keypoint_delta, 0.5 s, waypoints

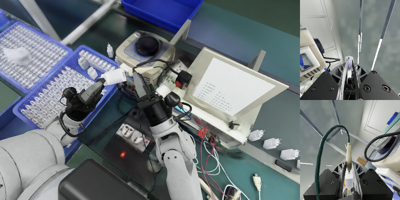R -43 385 271, -46 -38 80, 28 79 54, 14. L -146 426 264, 69 -56 46, -28 -79 -55, 14. Camera 763, 0 91 42, 100 0 0

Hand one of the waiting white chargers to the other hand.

R491504500504510508496488493 L500500500504511508496489492
